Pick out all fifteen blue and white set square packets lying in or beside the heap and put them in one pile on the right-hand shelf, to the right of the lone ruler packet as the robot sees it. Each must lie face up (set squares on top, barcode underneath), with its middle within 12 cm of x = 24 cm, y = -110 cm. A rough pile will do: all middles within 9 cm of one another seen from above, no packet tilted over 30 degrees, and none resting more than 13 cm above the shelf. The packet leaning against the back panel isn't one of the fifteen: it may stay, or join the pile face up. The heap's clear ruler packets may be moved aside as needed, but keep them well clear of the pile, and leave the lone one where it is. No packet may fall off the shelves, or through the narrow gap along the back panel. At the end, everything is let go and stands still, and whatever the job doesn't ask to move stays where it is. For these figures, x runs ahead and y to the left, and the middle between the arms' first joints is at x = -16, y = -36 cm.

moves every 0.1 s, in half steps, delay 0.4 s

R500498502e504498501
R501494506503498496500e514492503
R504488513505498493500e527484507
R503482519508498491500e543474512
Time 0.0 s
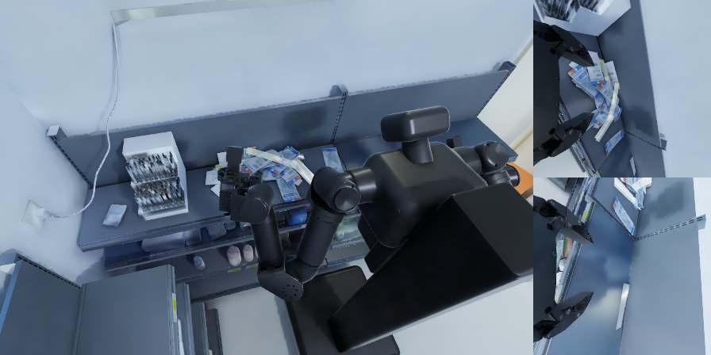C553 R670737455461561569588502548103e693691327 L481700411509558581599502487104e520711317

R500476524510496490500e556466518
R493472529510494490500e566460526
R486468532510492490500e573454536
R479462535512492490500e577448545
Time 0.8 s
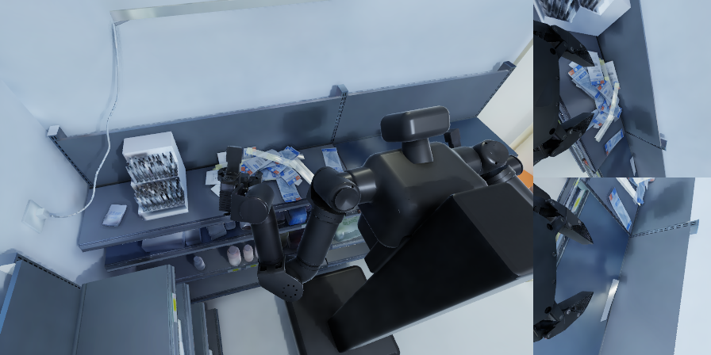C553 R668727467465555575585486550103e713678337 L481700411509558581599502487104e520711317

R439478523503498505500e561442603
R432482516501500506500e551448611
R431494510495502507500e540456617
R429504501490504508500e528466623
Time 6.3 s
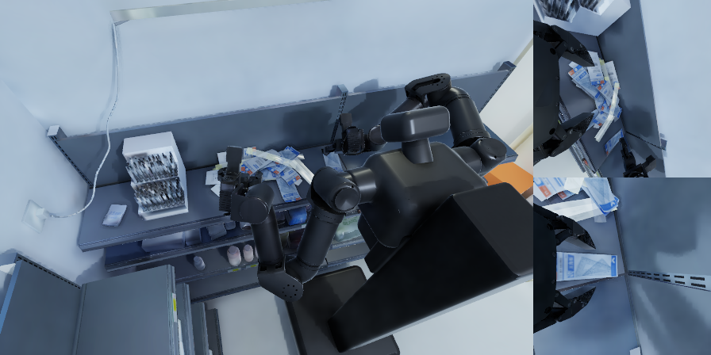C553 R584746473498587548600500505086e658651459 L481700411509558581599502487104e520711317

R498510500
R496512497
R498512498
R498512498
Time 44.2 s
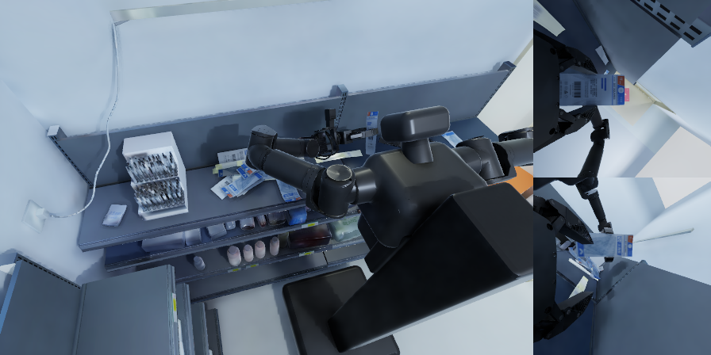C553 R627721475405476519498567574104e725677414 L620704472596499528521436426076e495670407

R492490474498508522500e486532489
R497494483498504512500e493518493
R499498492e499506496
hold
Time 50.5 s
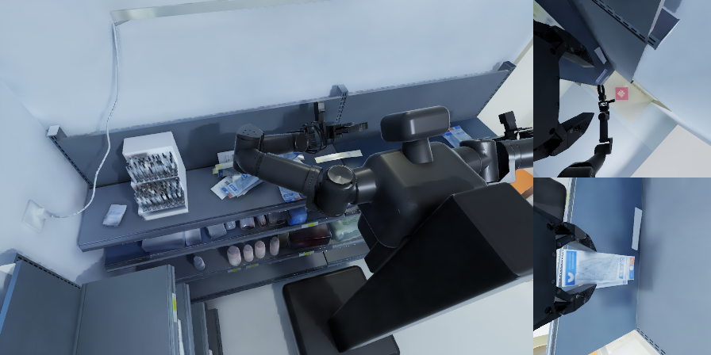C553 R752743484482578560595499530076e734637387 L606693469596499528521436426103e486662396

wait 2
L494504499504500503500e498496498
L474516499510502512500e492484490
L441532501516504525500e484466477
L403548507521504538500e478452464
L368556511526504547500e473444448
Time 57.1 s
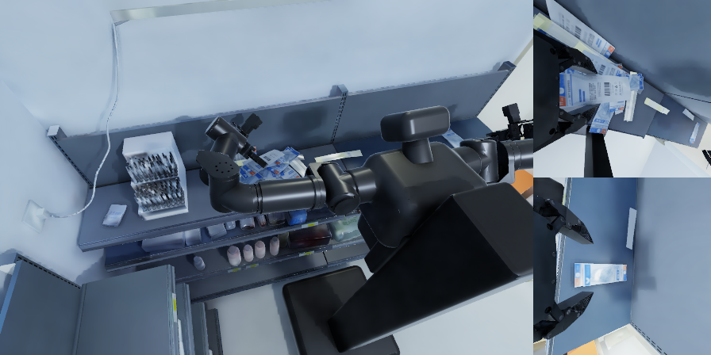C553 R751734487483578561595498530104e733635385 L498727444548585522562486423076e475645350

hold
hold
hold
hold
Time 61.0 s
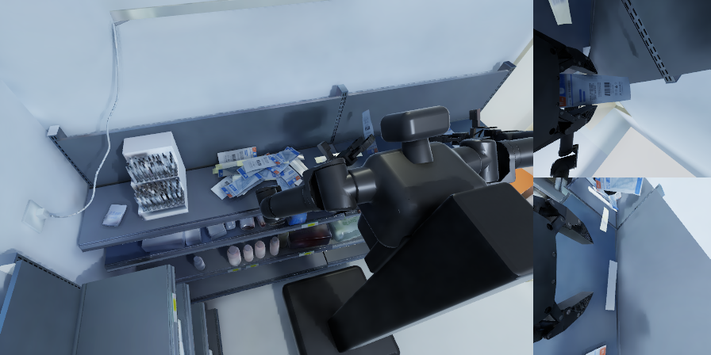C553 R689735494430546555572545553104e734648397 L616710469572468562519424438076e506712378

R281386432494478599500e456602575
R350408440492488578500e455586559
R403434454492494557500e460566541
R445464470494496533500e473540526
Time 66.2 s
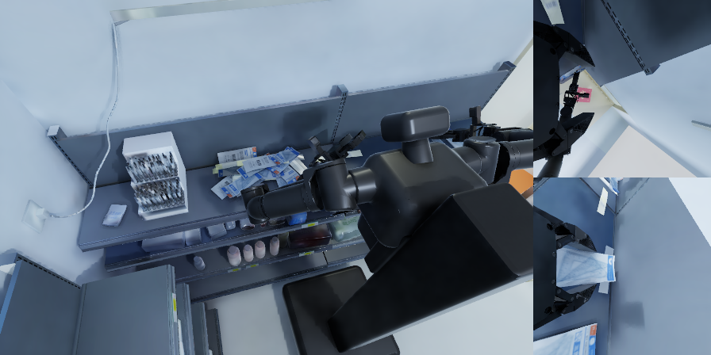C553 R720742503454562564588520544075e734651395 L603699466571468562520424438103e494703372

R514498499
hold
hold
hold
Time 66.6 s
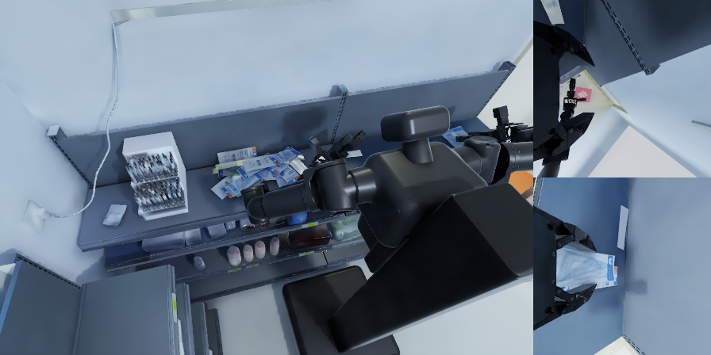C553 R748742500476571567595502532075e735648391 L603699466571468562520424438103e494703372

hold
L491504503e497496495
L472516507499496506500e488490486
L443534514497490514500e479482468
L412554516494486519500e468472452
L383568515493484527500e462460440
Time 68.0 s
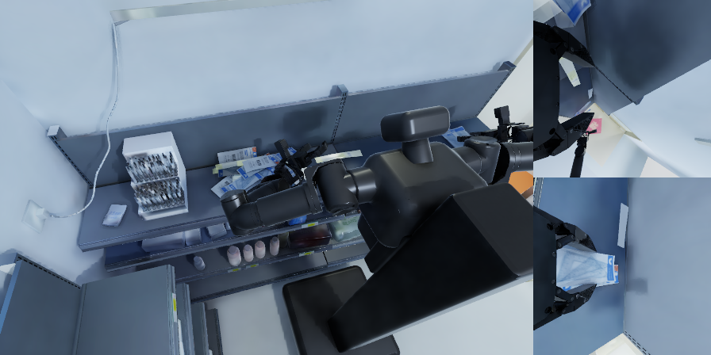C553 R748742499477571567595502531075e735648391 L551723466566509575563440451103e479676351

L386506477482520564500e501354537
L421518474476528563500e511360561
L446512486477532559500e523376577
L474506497478534553500e531396587
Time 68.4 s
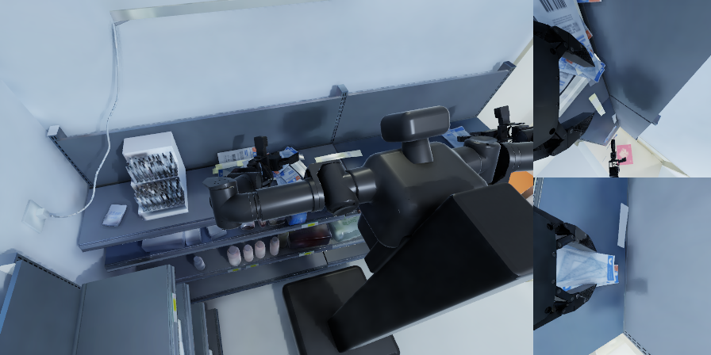C553 R748742499477571567595502531075e735648391 L524728462559540570580464452103e476654349

L499506506479536547500e538412594
L519508509481536539500e544432595
L532512512484534534500e544450591
L539516509487532526500e542464581
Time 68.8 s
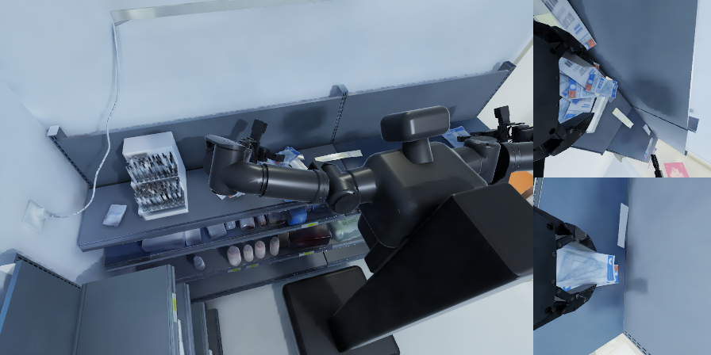C553 R748742499477571567595502531075e735648391 L512730459549572549578489439103e479630360

L539516507488526520500e536476568
L532516504491518515500e527488552
L522510504495512507500e517494531
L508506501497506504500e508498514
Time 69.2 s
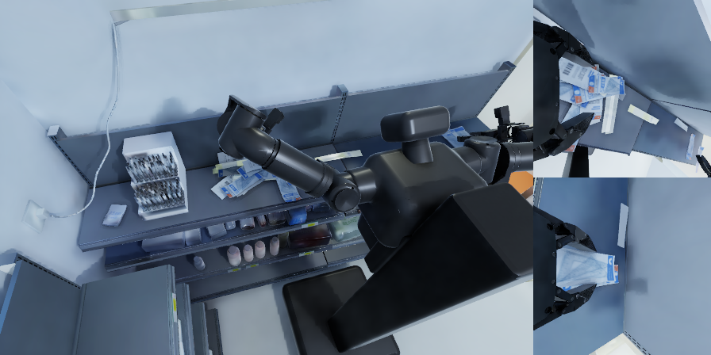C553 R748742499477571567595502531075e735648391 L518731461539587530563499422103e487618376

hold
hold
hold
hold
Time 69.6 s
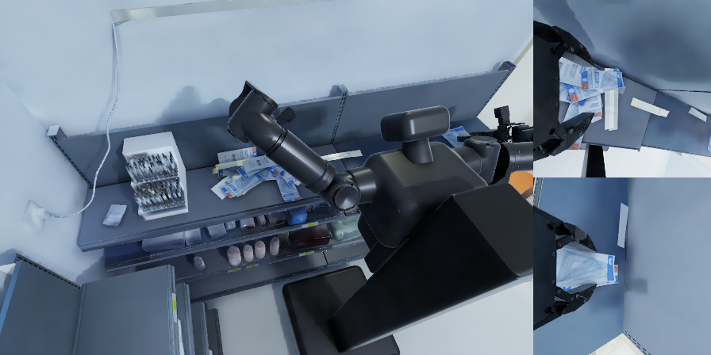C553 R748742499477571567595502531075e735648391 L523733462536591523556499417103e491615384

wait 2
L498508510500496498473
L499514518500494498473
R501504504 L501520518500494498478
R503508509 L502522521501494496490
R502510511 L502522521501492496500
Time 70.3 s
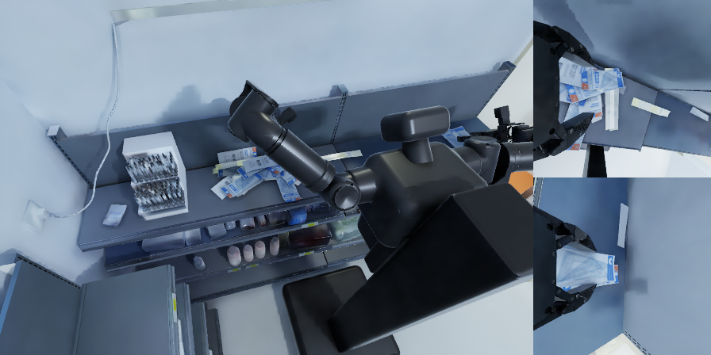C553 R748742499477571567595502531075e735648391 L522733462535591523556499417099e491616385

R501508508 L501520516499494496500
R500510512 L502522513
R501514518 L499526514
R500516522 L500528512
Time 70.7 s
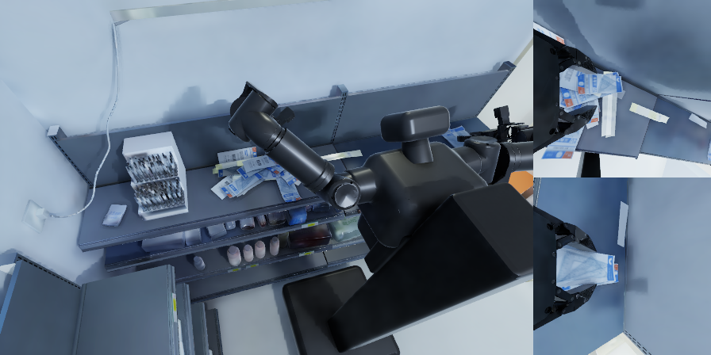C553 R749743501477571567595502531075e735649392 L522737467536590526561499420076e491619389

R501514518 L500524510
R501516518 L499520506
R502518521 L499520504
R502520523 L500520502
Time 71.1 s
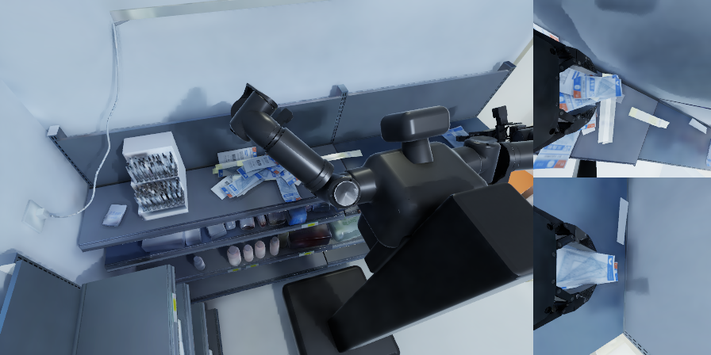C553 R749746504477571567595502531075e734651396 L522741470537590525561497421076e491622392

R501514514 L502514500
R500516510 L502512500
R502520513 L502514500
R498526510 L500512500
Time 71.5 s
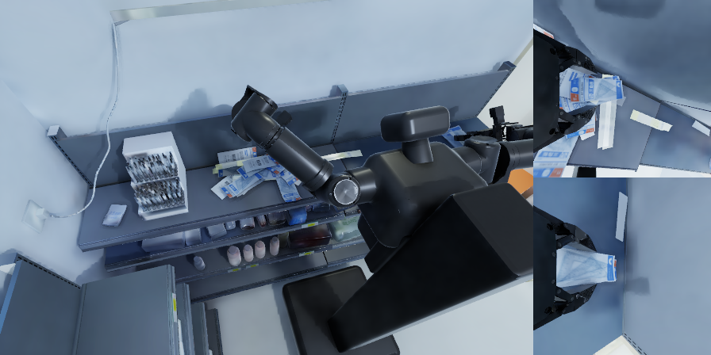C553 R750749508477571567595502531075e734654400 L521745471537590525561497421076e492625395

R497526504 L502508500
R498522500 L504502499502498500494
R498518500 L507498497502500500494
R498508500500498500529 L507496493500500498477
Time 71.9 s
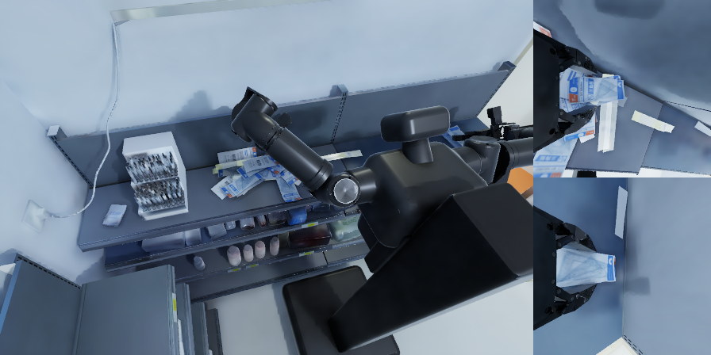C553 R751752511477570567595502531075e732657404 L521748470537590525561497421076e491626396

R498502498500498500529 L505496493500500498480
R498498500500498500524 L503498494500500500485
R498496500500500500511 L500500498500500500489
R498488500 L500490498500500500489
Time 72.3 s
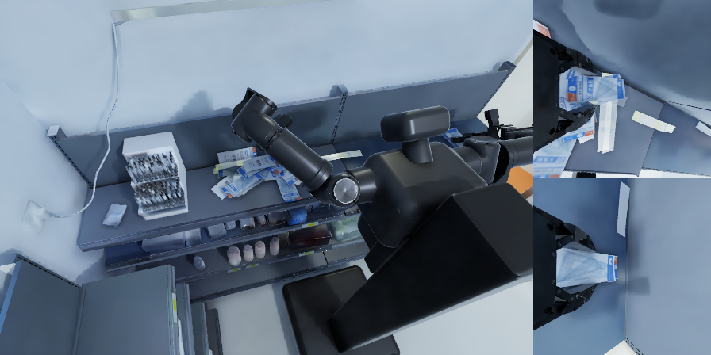C553 R751755511477571567595502531085e732659406 L522748470536590526561498421066e491627396

R498480500 L500482498500500500489
R496466499 L503466496
R496456497 L501456494
R492446488 L505446483
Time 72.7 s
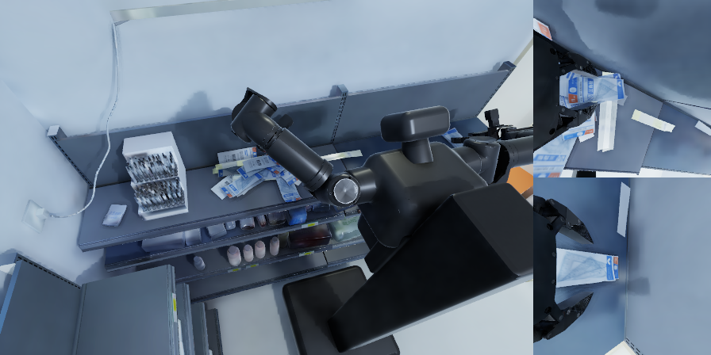C553 R751754510477571567595502531104e732658405 L522748469536590526561498421064e491625395

R490444478 L507442471
R488444465 L511442459
R486444457 L515440454
R486444455 L515440452
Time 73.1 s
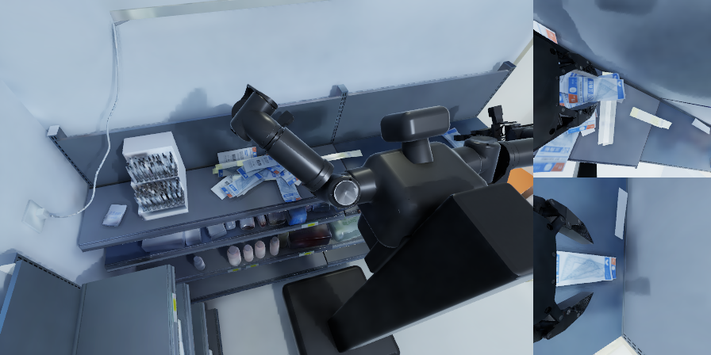C553 R750746508477571567595502531104e734653398 L523739466536590525561498421064e491620389

R486444457 L515440454
R490466476 L509462475
R495490493 L505482495
R496502499 L502496498
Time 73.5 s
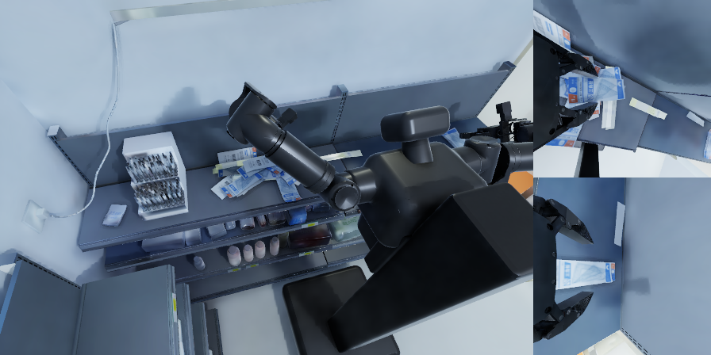C553 R748735499477571567595502531104e735647388 L525729456536590525561498421064e491614380

L503498496
R496502499
R496502499
hold
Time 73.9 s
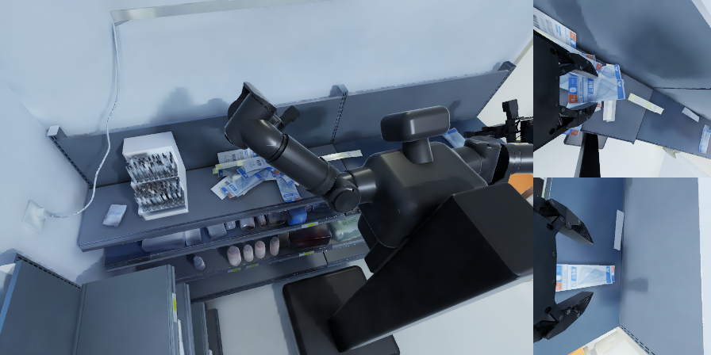C553 R748732497477570567595502530104e735644383 L526725455536590526561498421064e491611375

hold
hold
L510500510500502500490e504500511
L540498536504512499490e515498541
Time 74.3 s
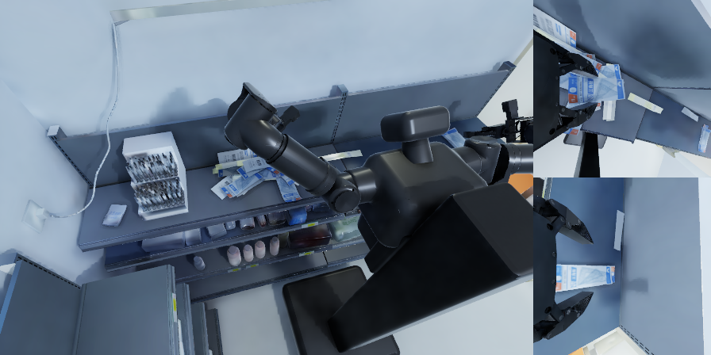C553 R748732497477570567595502531104e735644383 L526725454536590526561498421064e491611376

L590500565511526498490e534498581
L652506579514538490490e552508617
L719516570513548482490e566528640
L771522543511552472490e575552646
L800518506507552461490e580572639
L788506471502546458490e578582616
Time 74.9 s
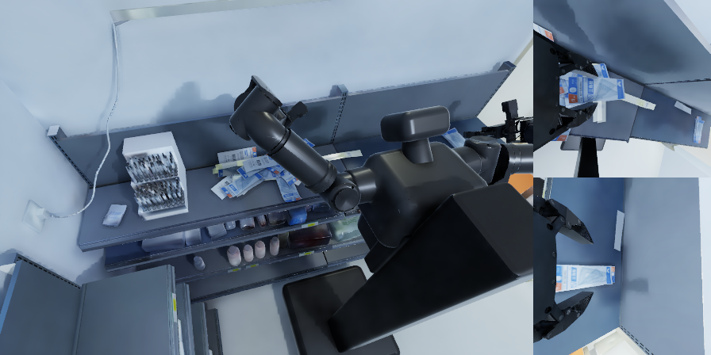C553 R747732497477570567595502531104e735644383 L544724466544586527548502413064e497613388

L738494456499534461490e566576585
L655492463497520473490e544552551
L564500481498508489490e520526522
L517500497
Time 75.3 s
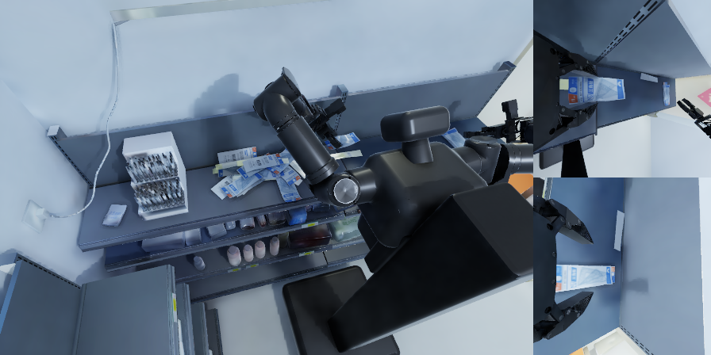C553 R747732497477570567595502531104e735644383 L599724471570570513517502401064e509621411

L504498503
hold
hold
hold
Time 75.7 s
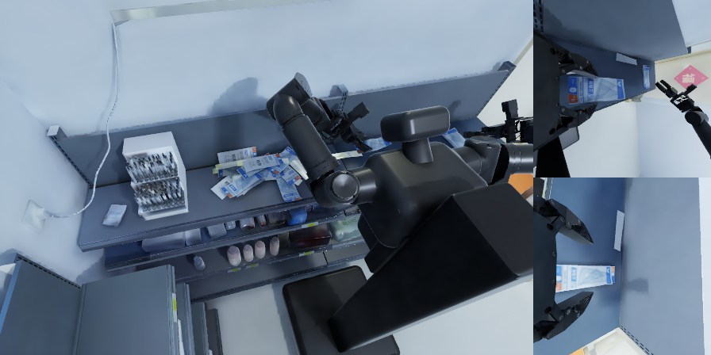C553 R747732497477570567595502531104e735644384 L618723466579562506508499400064e516629420

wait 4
R473500505500492502500e501502506
R399498518497472506500e501506516
R302488525494448511500e500510533
R225468517494426513500e500514545
R191450488494412509500e496516554
R194432452498404502500e495516560
R222424419501404494500e491516561
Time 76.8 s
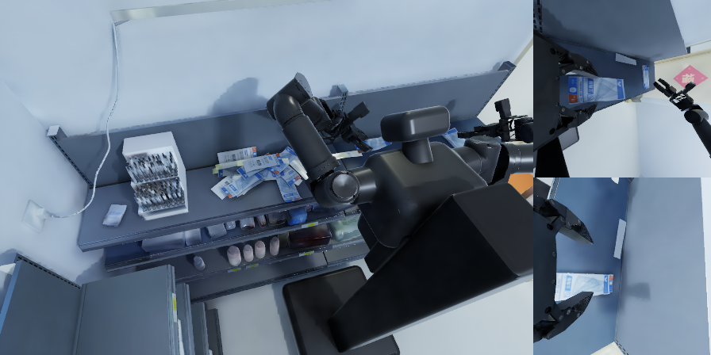C553 R721732498458572555584508554104e735646389 L618723467579562506508499400064e516629420

R270424401504410489500e489514561
R325430399509420483500e488512557
R376440412513434482500e487510547
R419454432513452486500e490506535
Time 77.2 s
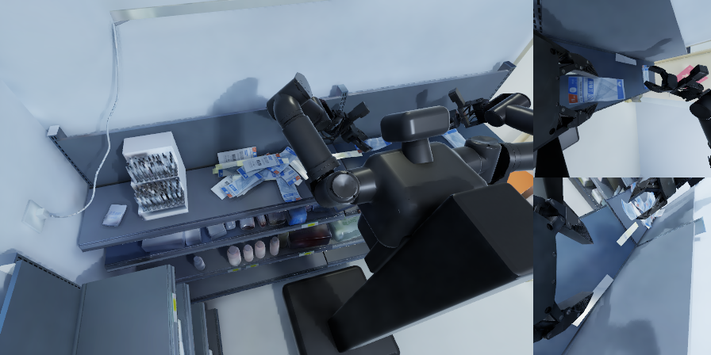C553 R669723489436574520540510591104e734648398 L618723467579562506508499400064e516629420

R454470461510474492500e494502519
R482486485505490497500e497500506
R497496495
hold
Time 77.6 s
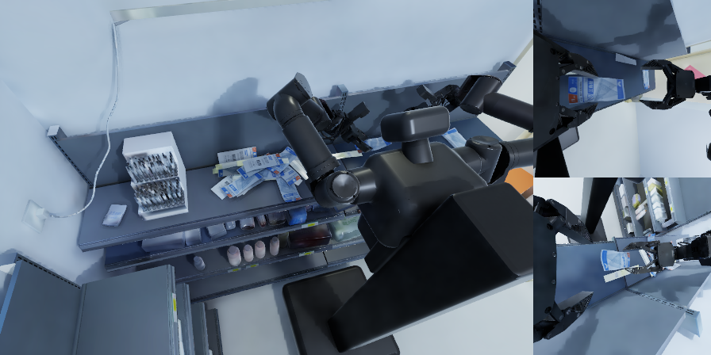C553 R640711470442581494492501600104e732650407 L618723467579562506508499400064e516629420

hold
hold
R496504501
R490508500
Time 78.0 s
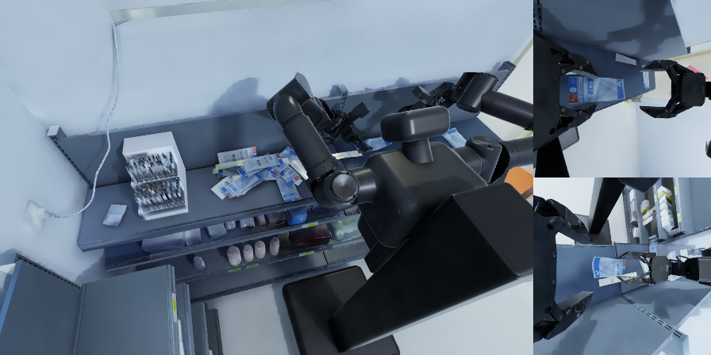C553 R639710469443582494490500599104e731651409 L618723467579562506508499400064e516629420

R482514501
R478520498
R478518496 Le486514497
R481518494 Le484516497
R478520496
R480518496
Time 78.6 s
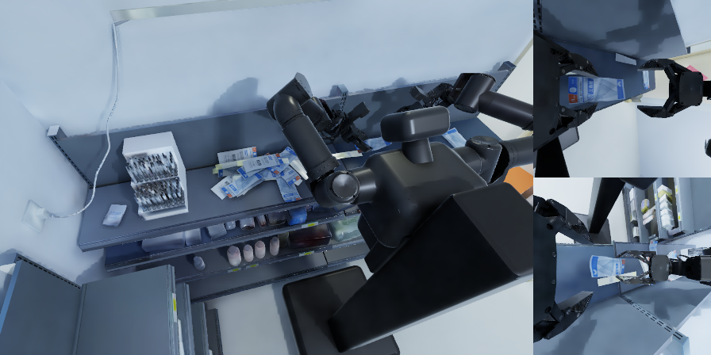C553 R636713469443582494490500599104e730652412 L618723466578562506508499400064e516629420

R478518496
R478518496
R481518494
R480518496
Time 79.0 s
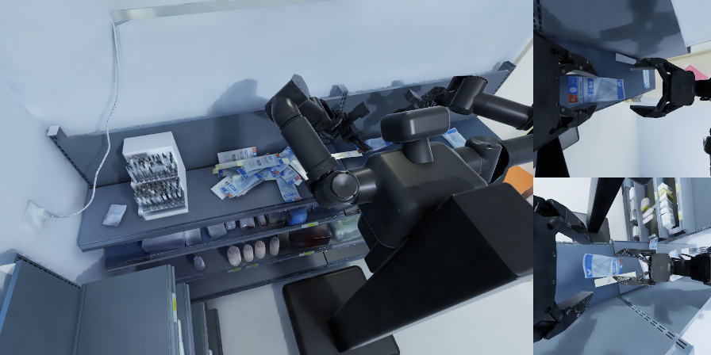C553 R632715469443582494490500599104e729653414 L618723466579562506508499400064e515631420

R478520496 Le490512498
R478518496 Le488512498
R483516495
R484514497
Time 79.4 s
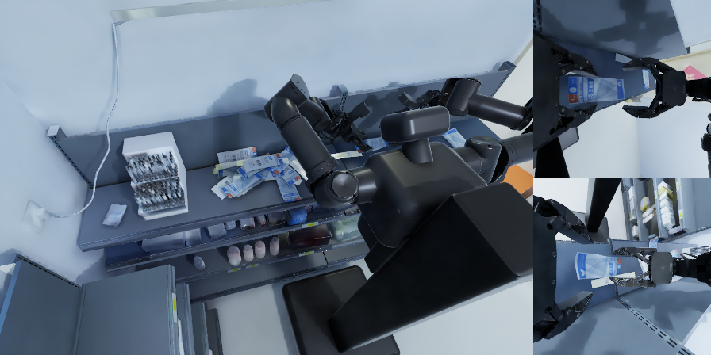C553 R628719468443582494490500599104e728655417 L618723467579562506508499400064e514631419

R492510497500500500460
R498508498500500500460
R500506498500500500460
R500504500500500500470
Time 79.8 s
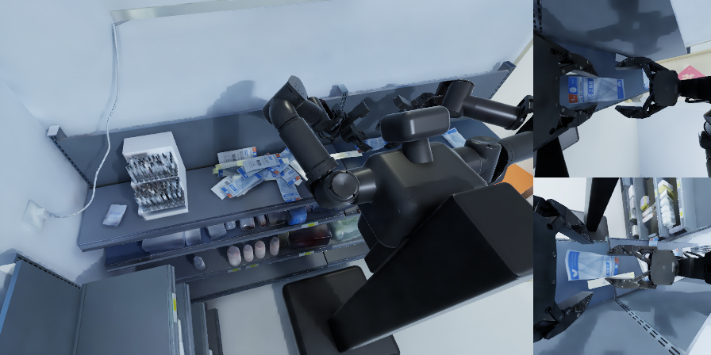C553 R624722468443582494490500599104e726657420 L618723467579562506508499400064e513632419

R502500502500502500485
R502500502500502500488 L503500496
R501500504500502500488 L503500496
R501500504500502500488
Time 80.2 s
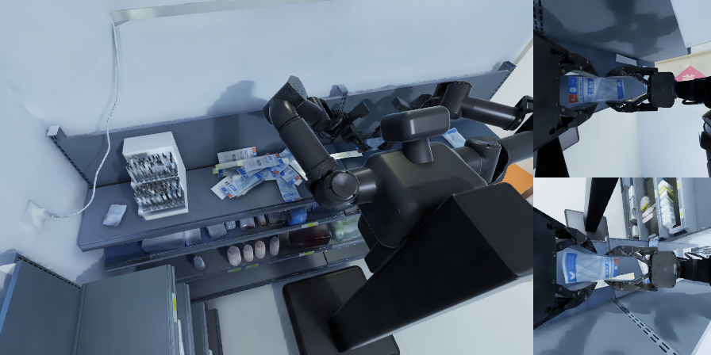C553 R624723467443582494489500599066e726657420 L618723467578562506509500400064e513632419

R501500504 L500498498500500500540
R501500504 L500496498500500500540
L498494500500500500532
L495494505500500500515
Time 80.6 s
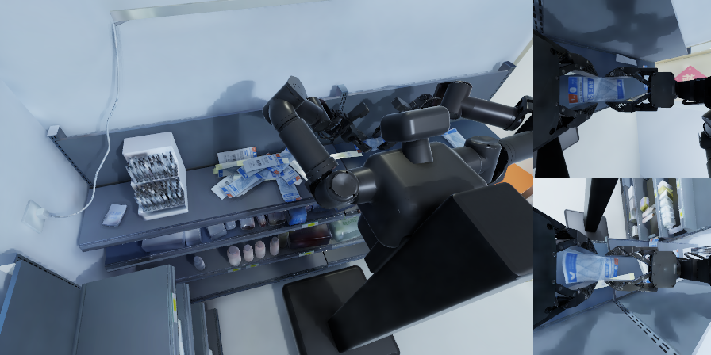C553 R624723467443582493489500599066e726657420 L618723467578562506508499400064e513632419

R522482504 L485468503
R545466510 L475442502
R567448520 L467414504
R575442522 L465404502
